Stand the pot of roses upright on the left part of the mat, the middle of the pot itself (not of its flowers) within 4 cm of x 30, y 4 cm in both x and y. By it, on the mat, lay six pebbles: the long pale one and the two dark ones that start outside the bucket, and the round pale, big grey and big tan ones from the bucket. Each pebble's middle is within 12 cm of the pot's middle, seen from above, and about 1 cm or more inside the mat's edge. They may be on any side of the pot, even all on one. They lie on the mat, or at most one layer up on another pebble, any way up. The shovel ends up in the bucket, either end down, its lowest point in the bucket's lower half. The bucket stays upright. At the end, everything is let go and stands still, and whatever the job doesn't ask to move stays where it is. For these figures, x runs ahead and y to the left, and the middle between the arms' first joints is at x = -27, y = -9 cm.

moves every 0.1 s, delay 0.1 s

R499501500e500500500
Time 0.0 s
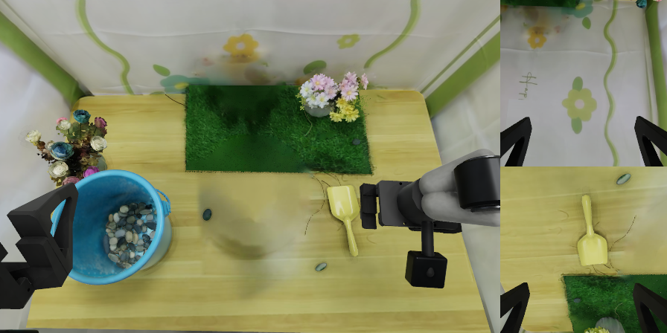C571 R557630268502600499400502507090e614565208 L445568267502560580400502501089e406588178

R495504498499503502500e500502500
R491508498497507503500e499504501
R486513496496510505500e499506501
R482517495495512506500e498508502
R481519497495514506500e498509502
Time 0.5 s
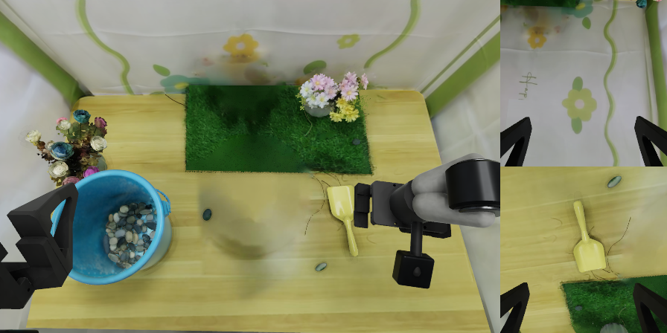C571 R554634268498600496402499520090e614567208 L445568267502560580400502501089e406588178

R478523495495516507500e497510502
R478522497496518506500e497510502
R478524494495519505500e496510502
R477526493495519505500e496511503
R479527493496520504500e495511503
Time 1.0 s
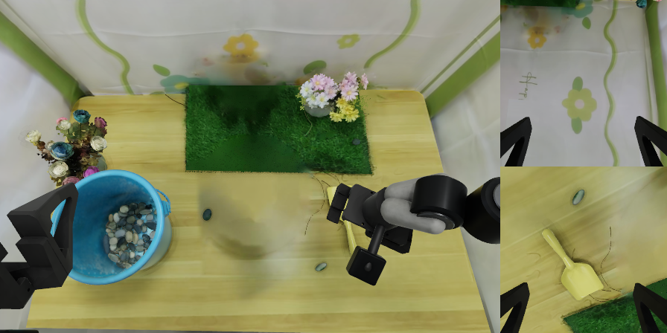C571 R544647265486599490413493549090e612571209 L445568267502560580400502501089e406588178

R481528492496520503500e495511503
R483528490497519502500e495511503
R486527489498519500500e494511503
R488526488498518498500e494510503
R490524486499516498500e494510503
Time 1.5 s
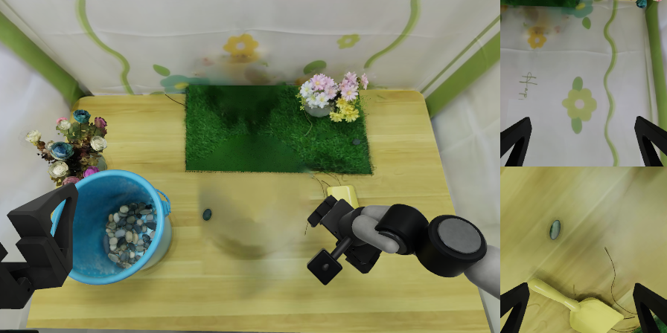C571 R537661260482598490435496576090e610576210 L445568267502560580400502501089e406588178

R493522486500514497500e495508502
R496520485500513496500e495507502
R497517485500512496500e495507502
R499514487501510497500e496506501
R500511488502508497500e497504501
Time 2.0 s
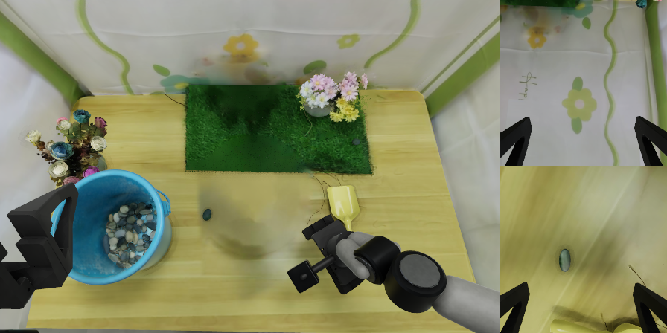C571 R535670252487599494454499589090e608579210 L445568267502560580400502501089e406588178

R502510489501506497500e497504501
R501506491501504497500e497503501
R500504496501503498500e498502501
R498502497e499502501
R498501499
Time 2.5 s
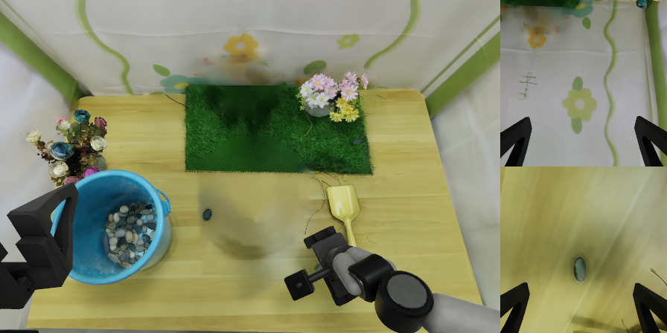C571 R536673249491599496459499591090e607581211 L445568267502560580400502501089e406588178

hold
hold
hold
R499501498
hold
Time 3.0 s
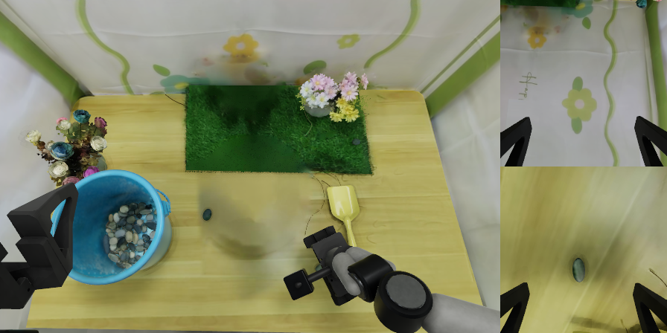C571 R536673249491599497460499592090e607581211 L445568267502560580400502501089e406588178

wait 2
R500506500500500500495
R501512499500500500495
R501515498499500500490
R499514497499500501490
R498513499500500501490
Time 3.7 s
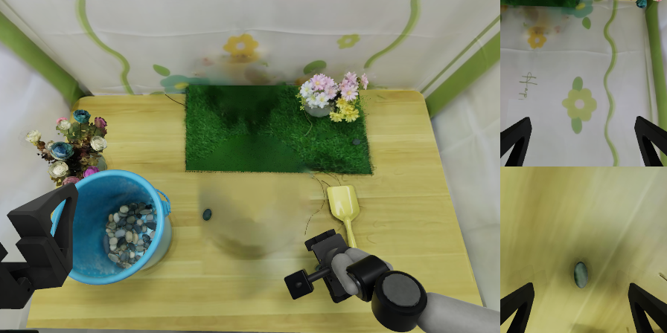C571 R537678248491600496460500592075e606583211 L445568267502560580400502501089e406588178

R499512501500500501490e496504505
R499509500500500500490e496501506
R498505500500499500490
R497500503501499501490
R500500502500500500490
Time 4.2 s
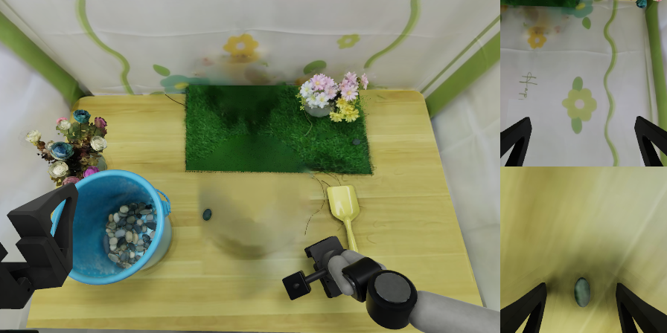C571 R536682248491600497460500592055e605585212 L445568267502560580400502501089e406588178

R500499501500500500490
R501500501500500500490
R500500501500500500490
R500499501500500500490
R500500500500500500490
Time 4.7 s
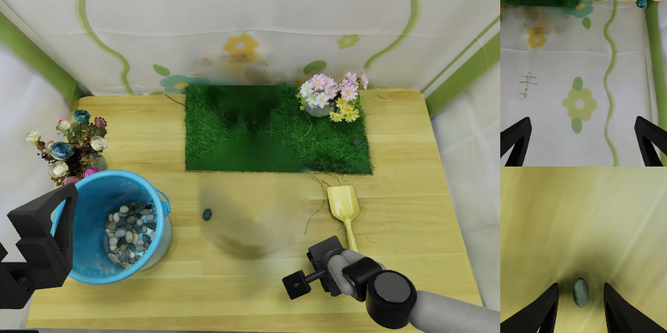C571 R536682248491600497460499592034e605585212 L445568267502560580400502501089e406588178

R500500500500500500490
R500500500500500500490
R500500500500500500490
R500500500500500500490
R500500500500500500492
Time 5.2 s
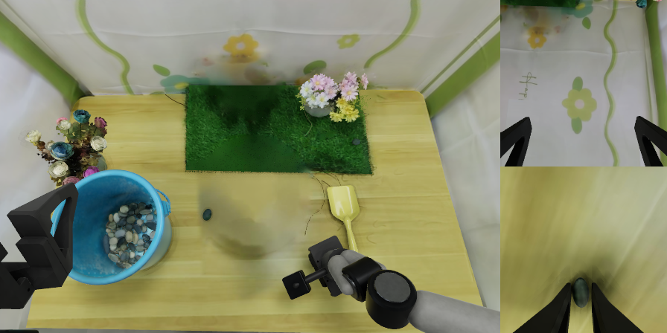C571 R536682248491600497460499592014e605585212 L445568267502560580400502501089e406588178

R500500500500500500494
R500500500500500500494
R500500500500500500495
R500500500500500500495
R500494500500500500505
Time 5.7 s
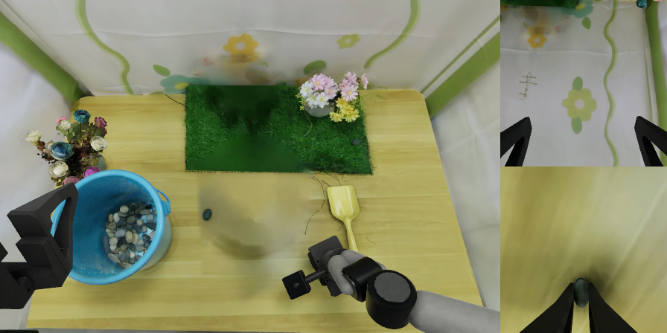C571 R536682249491600497460499592012e605584212 L445568267502560580400502501089e406588178

R500488500
R500483501
R501483499
R501484497
R501484498
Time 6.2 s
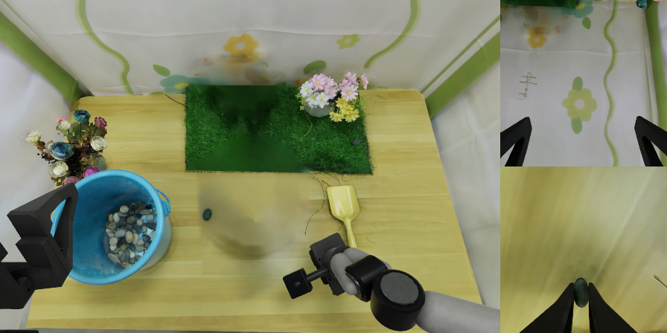C571 R536676250490599498460498592012e606581212 L445568267502560580400502501089e406588178

R501484498e501483504
R501486498e501483505
R500491501
R500495503
hold
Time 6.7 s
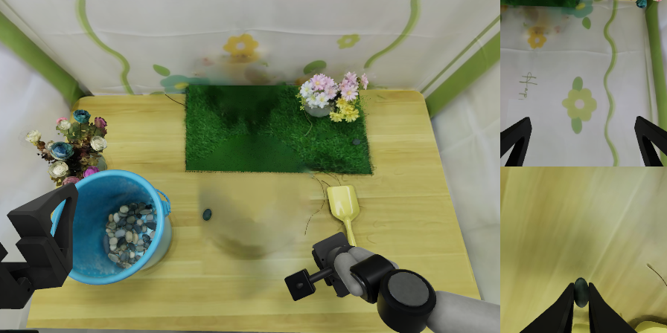C571 R537671249491600497460499592012e606576214 L445568267502560580400502501089e406588178

R499499499
R499499499
R499499499
R499499499
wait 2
R498501504e499502502
R495505517502498500500e495508507
R489509535505496500500e490517514
R484511555508495500500e484525520
R475510566509495500500e477531525
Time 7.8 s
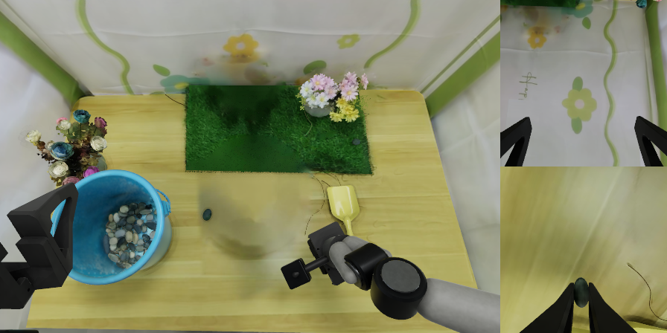C571 R534673261491600503457493590012e602581219 L445568267502560580400502501089e406588178

R468507575509496500500e469534529
R462503578508498501500e462535530
R458498579507500502500e457533530
R457494574505501503500e452530528
R456491565502502504500e450526525
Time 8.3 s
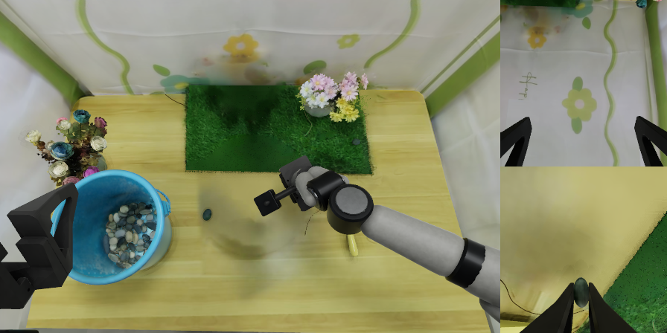C571 R519673301491598517455480587012e586595232 L445568267502560580400502501089e406588178

R457491554500503505500e449521522
R460493541497504505500e451515519
R464495528495504505500e455511515
R469497519494503505500e462507511
R476499510494501504500e471505508
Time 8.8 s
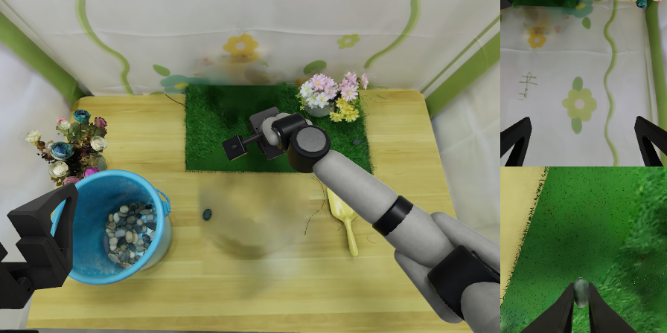C571 R503668323484597515462479590012e566602242 L445568267502560580400502501089e406588178

R485502503495501502500e482503504
R494503499e492502501
R500504499
R503504499
R503503499
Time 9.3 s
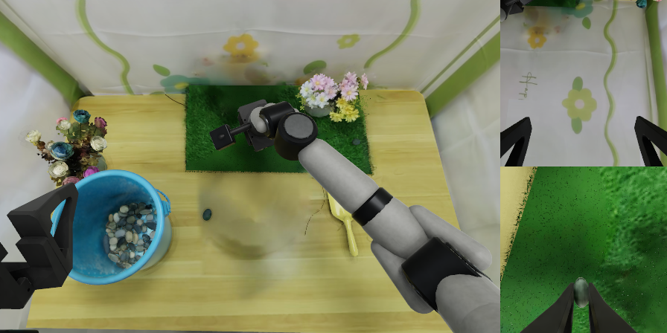C571 R499668324482598512463482591012e560602244 L445568267502560580400502501089e406588178

R502503498
R502503499
R502503499
R501502499
hold
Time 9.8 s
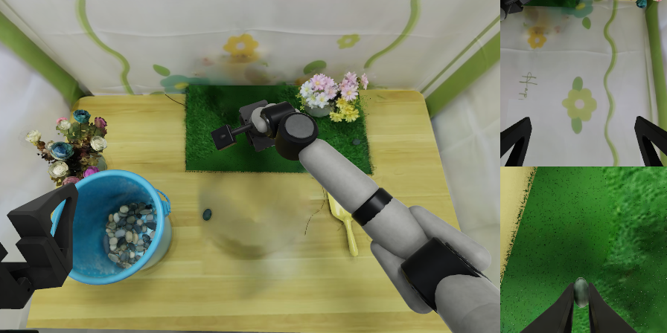C571 R499669324482598511463483591012e559602244 L445568267502560580400502501089e406588178

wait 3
R498504504
R497507509
R495508512
R494506514
R493505514
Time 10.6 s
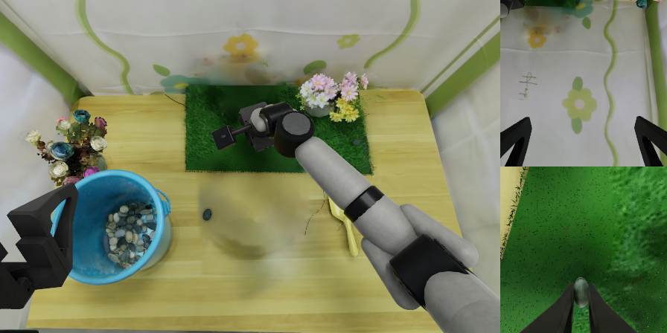C571 R499674326483598508463486592012e554602246 L445568267502560580400502501089e406588178

R493503515
R494500511
R496501507
R498504505
R500505504
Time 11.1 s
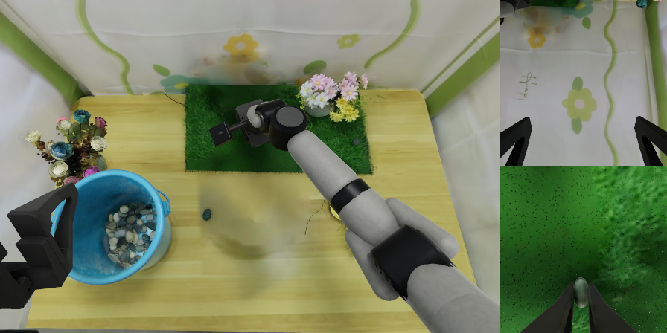C571 R498677329482598509463485592012e549600248 L445568267502560580400502501089e406588178

R499502503
R497499503502500501514
R499498503502500501512
R500498503502500500508
R499498502
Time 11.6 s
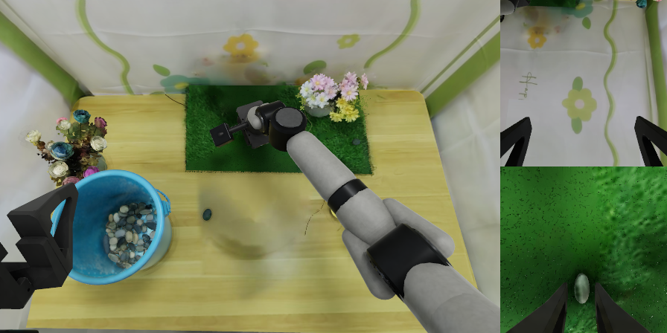C571 R497678329482598510463484592023e548600248 L445568267502560580400502501089e406588178

R499498503
R500498502
R501494498
R502489495
R502487494
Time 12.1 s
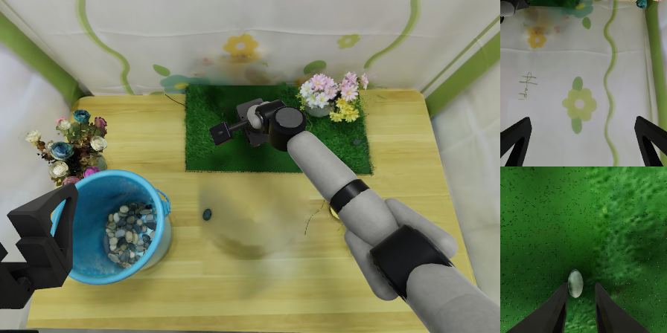C571 R497675330482597513463481591023e550600248 L445568267502560580400502501089e406588178

R505490492
R505491491
R504490490
R503489490
R503489491
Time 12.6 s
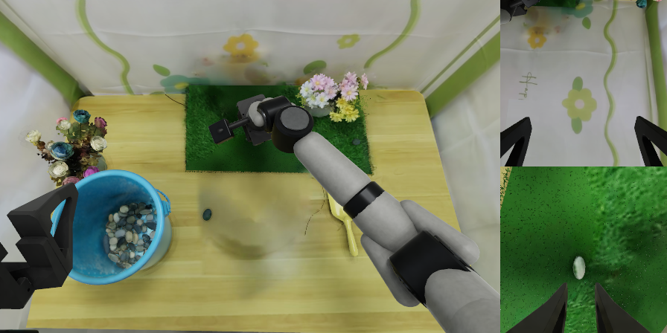C571 R498668328482597514463481591023e556601246 L445568267502560580400502501089e406588178

R503495493
R503497491
R504496487
R505495484
R506496484
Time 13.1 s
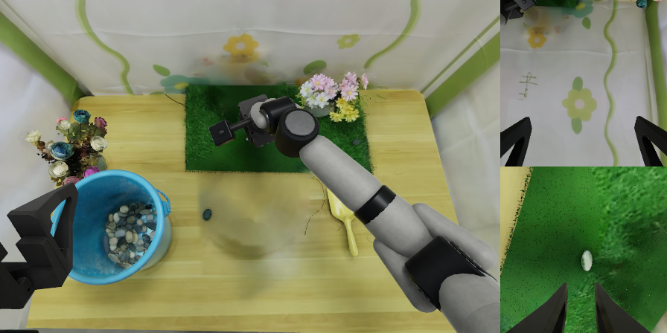C571 R499663324482597514463480591023e562602244 L445568267502560580400502501089e406588178

R506497484
R505496484
R505496484
R505497485
R505498486
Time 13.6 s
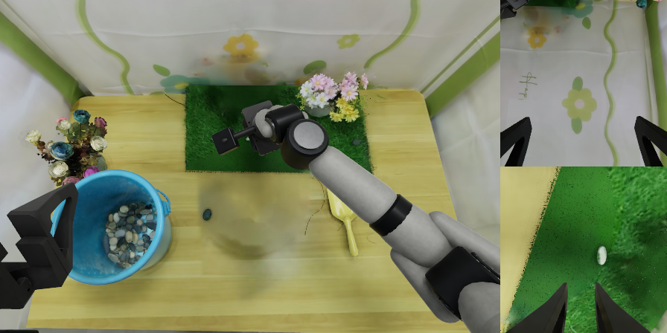C571 R502660318482597514463480591023e568602241 L445568267502560580400502501089e406588178

R504498487
R503498487
R503499488e509494499
R503499489e509493500
R504498492
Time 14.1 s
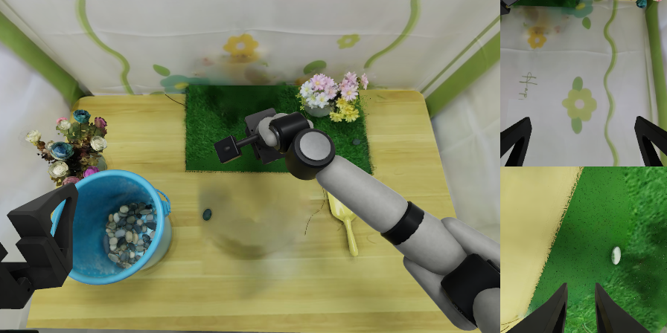C571 R503660311482598510463484591023e572601239 L445568267502560580400502501089e406588178

R502493497
R501495496
R501498494
R502498494
R501497494
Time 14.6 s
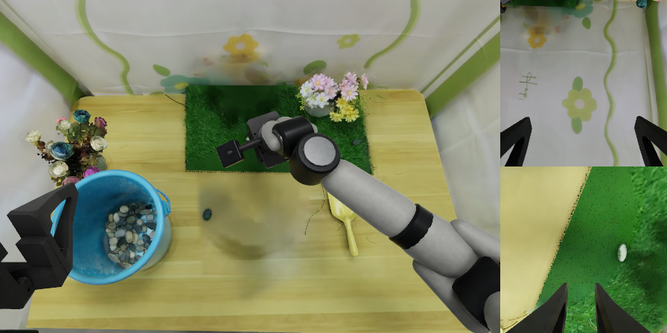C571 R504657310482598512463482591023e575600239 L445568267502560580400502501089e406588178

R501498494
R501498494e505493502
R501498494e506492502
R502496496
R502495498
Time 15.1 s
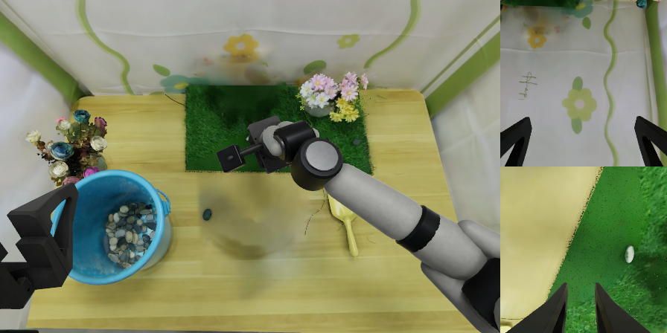C571 R505656308482598512463483591023e577599238 L445568267502560580400502501089e406588178

R501497495
R501497495
R501498496
R500499498
hold
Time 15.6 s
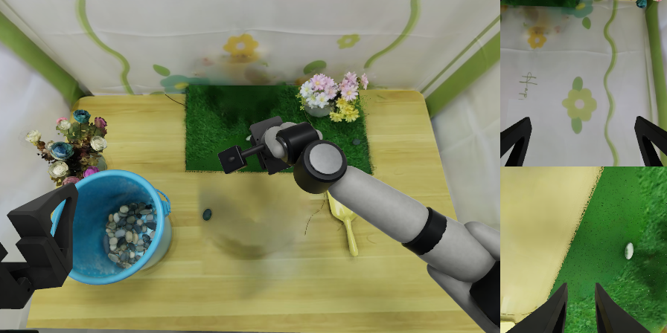C571 R505655307482598512463482591023e578598238 L445568267502560580400502501089e406588178

hold
hold
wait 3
R513505503497501500500e505498499
R547516510491504499500e517493495
R592523521486509500500e531485490
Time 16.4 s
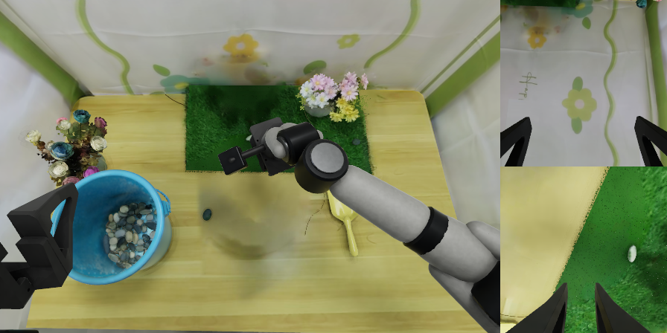C571 R509657307480598506463486592023e582596237 L445568267502560580400502501089e406588178

R626518526485514502500e541478486
R630503522489515506500e541474483
R610487517495513508500e534475484
R572484511498509506500e522483489
R530491504500504502500e509493495
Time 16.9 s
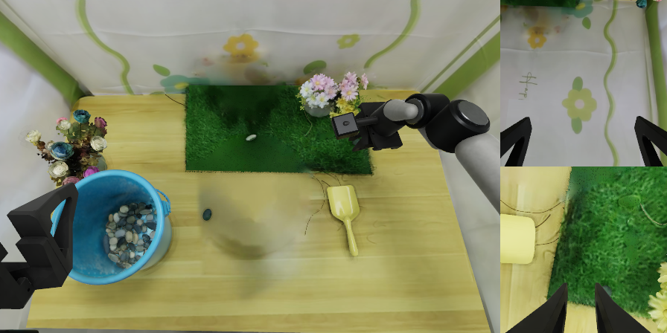C571 R564658316471596497486499599023e595587231 L445568267502560580400502501089e406588178

R502497499
R496500499
R499502499
R499502499
R499501499
hold
R500506502500500500505
R500511506500500500505
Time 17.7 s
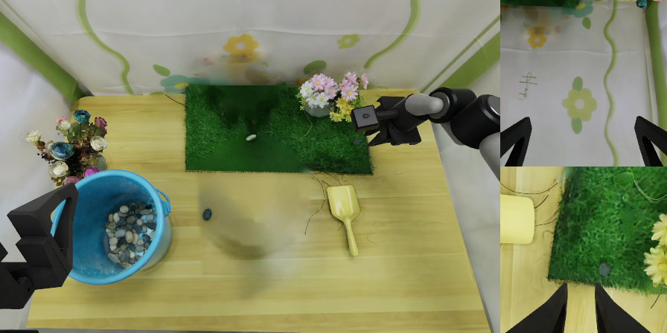C571 R564656316470595497485498599025e596586231 L445568267502560580400502501089e406588178

R500514508
R500513508
R501511510
R501511509
R501511509500500501506
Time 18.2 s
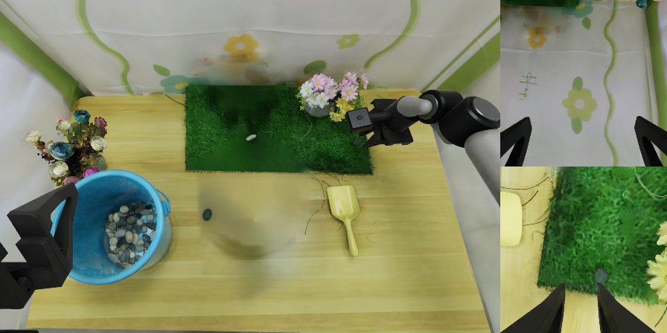C571 R564664319470595495485500599028e592590234 L445568267502560580400502501089e406588178

R500510509500500501506
R501511509
R499509510
R500506510
R500504510
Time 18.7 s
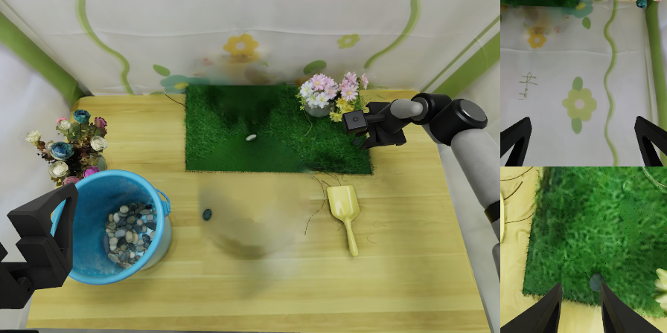C571 R564671321469595494484501599033e586592238 L445568267502560580400502501089e406588178

R501504510
R500501508
R499501505
R501503504
R503505504
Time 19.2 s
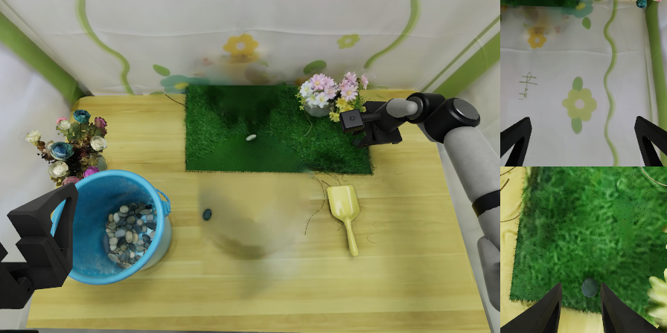C571 R564673323469595494484501599033e582593240 L445568267502560580400502501089e406588178

R502505503
R500503503
R500502504
R502503503
R502504503
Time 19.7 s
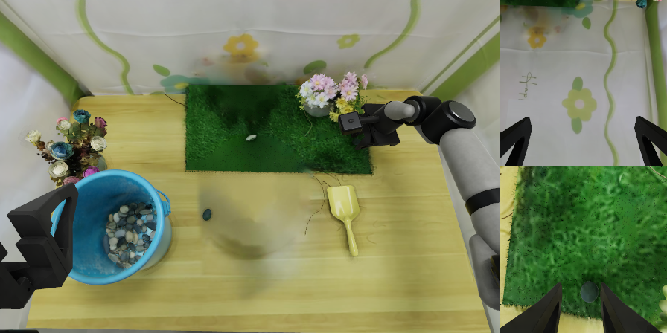C571 R564676323469595494484501599033e580594242 L445568267502560580400502501089e406588178

R502503503
R501503503
R501502504
R501503503
R501502504
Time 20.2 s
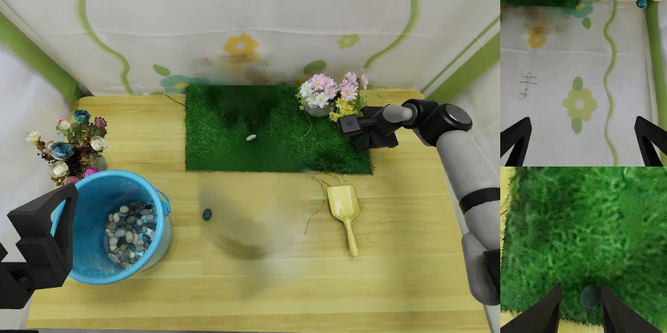C571 R564679323469595494484501599033e578594243 L445568267502560580400502501089e406588178

R501502504
R501502503
R501501503501501500495
R501500502501501500495
R501500501501501500490
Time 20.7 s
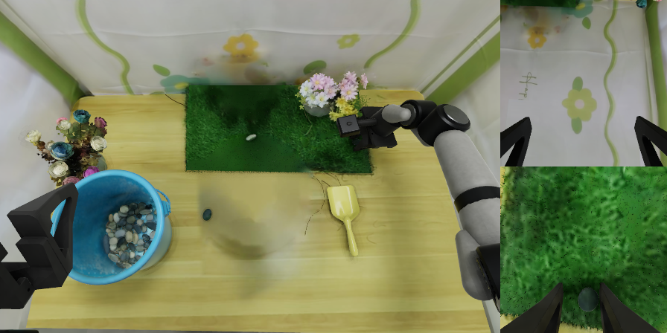C571 R564679324469595495485500599028e577594244 L445568267502560580400502501089e406588178

R502500501501501500490
R502499501501501500490
R502500500500500500491
R501501500500500500492e499497502
R500501500500500500493
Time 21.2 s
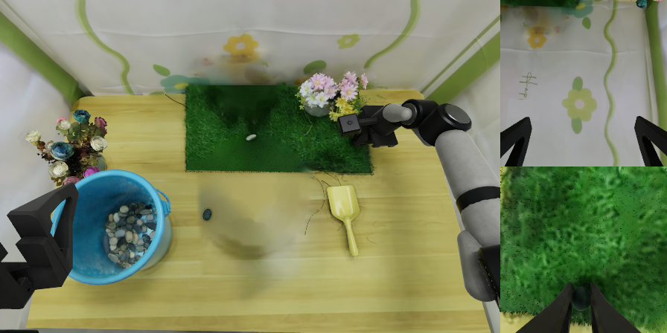C571 R565679324469595496485499599015e577594243 L445568267502560580400502501089e406588178

R500500500500500500495
R499500499500500500495
R499500500500500500505
hold
hold
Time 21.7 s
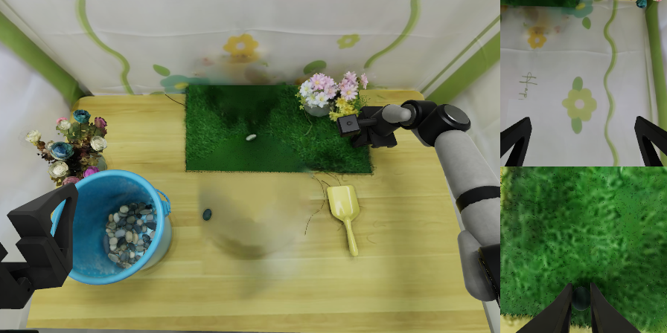C571 R564679324469595496485499599015e578593243 L445568267502560580400502501089e406588178

hold
R501494500
R501489499
R501484500
R502489500
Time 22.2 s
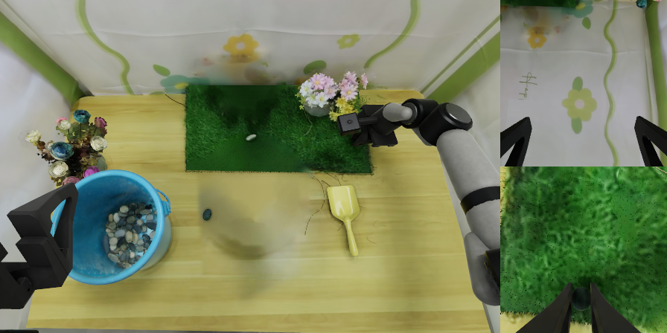C571 R564676325469595497486498599015e580593242 L445568267502560580400502501089e406588178

R501490499
R499486499500500500500
R498482500
R500482499501500500500
R501484498501501500500
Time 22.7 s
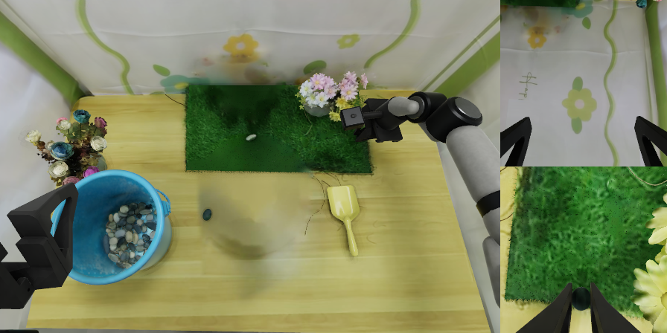C571 R564669325469595499487497599015e585591239 L445568267502560580400502501089e406588178

R499484498
R500485498501500500500
R499488498
R498487498500500500500
R496486497500501500500
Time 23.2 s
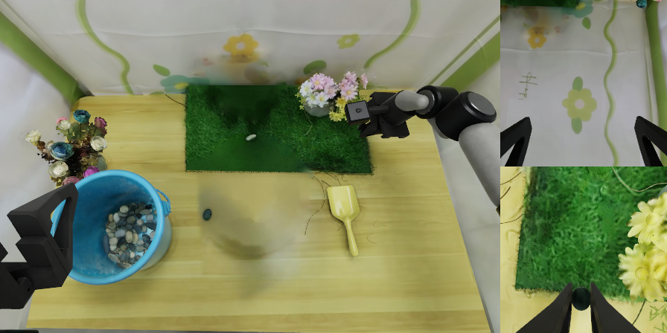C571 R564664324469595501488495599015e590589237 L445568267502560580400502501089e406588178

R495483497
R497483498501500501500
R497483498
R497484497501500500500
R495484497
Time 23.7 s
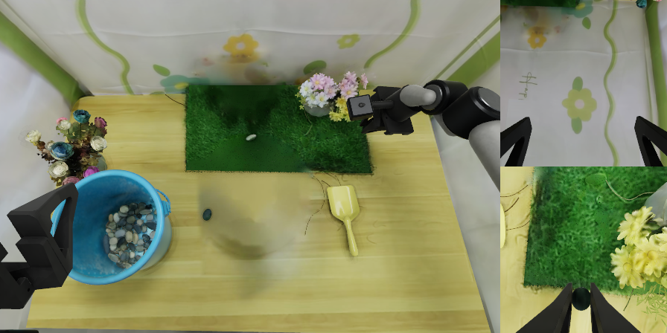C571 R563656324468595503489493599015e593586234 L445568267502560580400502501089e406588178

R495483497501500500500
R497489498
R494490497
R490491496500501501500
R486488496
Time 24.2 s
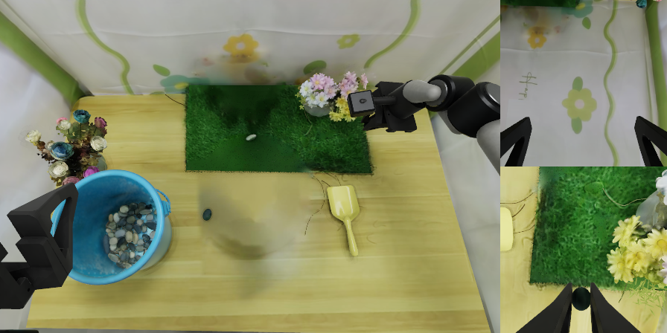C571 R560651322468595504490492599015e596584233 L445568267502560580400502501089e406588178

R487488496501500501500
R487489497
R487489497502500500500
R487488497
R488489497501500501500
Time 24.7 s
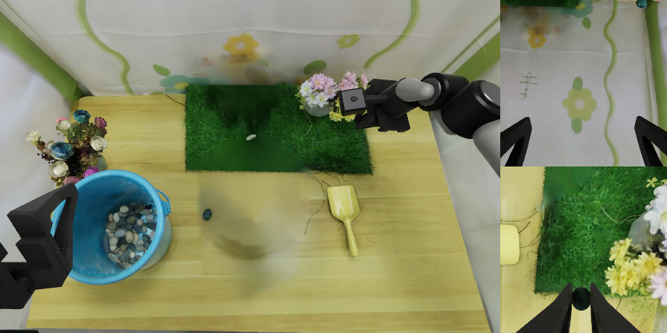C571 R554646321468594506491490599015e597582232 L445568267502560580400502501089e406588178

R487493498501501501500
R484498499
R482501498501500501500
R481501499
R480501499502500501500
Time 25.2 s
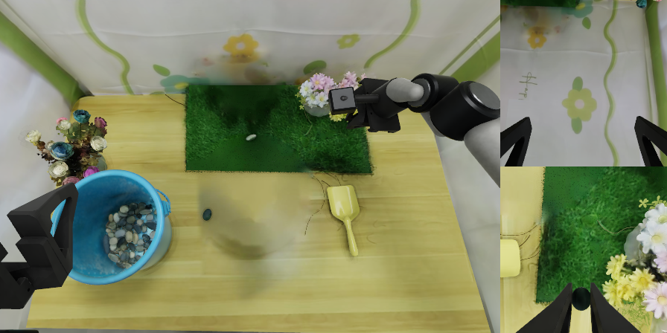C571 R549645321467594509493488599015e596583232 L445568267502560580400502501089e406588178

R480502499
R480501499
R481502499501500501500
R487501499
R487502500
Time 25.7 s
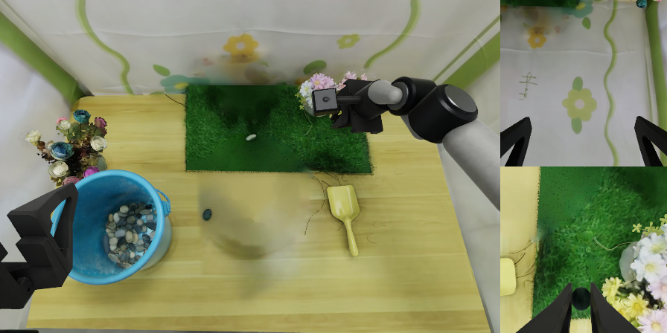C571 R542646322466593511494486599015e594585234 L445568267502560580400502501089e406588178

R486506500501500500500
R482507500
R483508500501500501500
R485508500
R484509499
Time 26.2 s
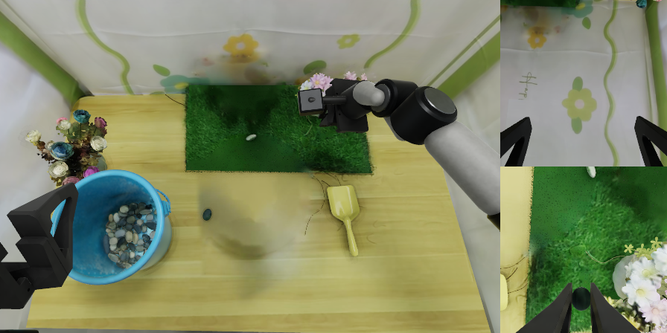C571 R535647324466593514494483598015e591587236 L445568267502560580400502501089e406588178

R484509500500501501500
R484509500
R489507499
R489508499500500500500
R488508501501501500500
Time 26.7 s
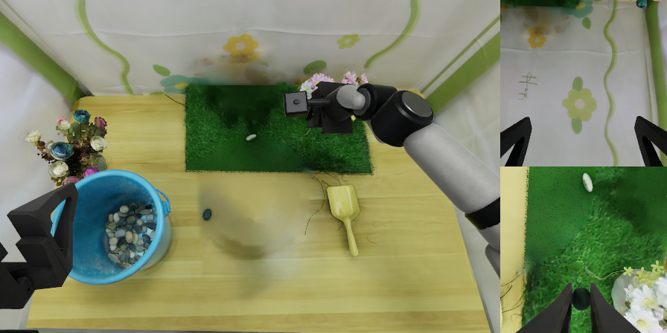C571 R530650325465593515495482598015e587590237 L445568267502560580400502501089e406588178

R485509501
R484510501500500501500
R485510502501501501500
R484510501
R484510500
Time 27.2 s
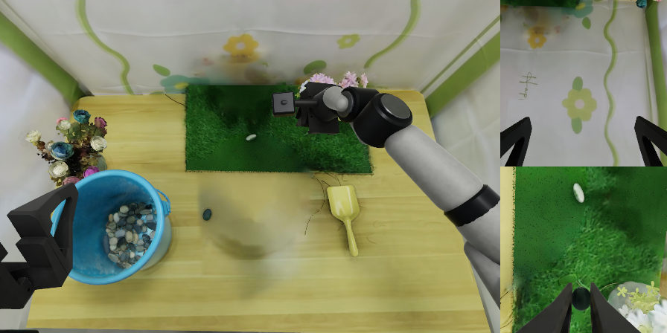C571 R524654327465592518497480598015e583592239 L445568267502560580400502501089e406588178

R484509500500500501500
R489506500
R489508500
R489509501
R485509502500500500500
